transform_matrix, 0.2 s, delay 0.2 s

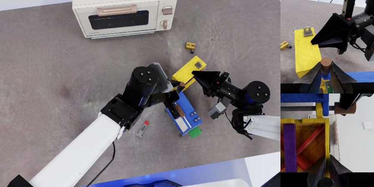R 422 -205 145, 65 76 0, 1 -1 100, 6. L 375 -140 169, 30 -83 -47, -94 -34 -1, 13. Camera 153 10 764, 34 -4 -94, -14 -99 0
right matrix: -0.761 0.005 0.649 0.422 0.649 -0.008 0.761 -0.205 0.009 1.000 0.003 0.145; gripper: 0.006
left matrix: 0.151 -0.940 0.305 0.375 -0.442 -0.340 -0.830 -0.140 0.884 -0.010 -0.467 0.169; gripper: 0.013

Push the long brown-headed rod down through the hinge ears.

right matrix: -0.761 0.005 0.648 0.422 0.648 -0.007 0.761 -0.205 0.008 1.000 0.002 0.145; gripper: 0.000
left matrix: 0.153 -0.939 0.308 0.375 -0.441 -0.344 -0.829 -0.140 0.885 -0.009 -0.466 0.170; gripper: 0.030
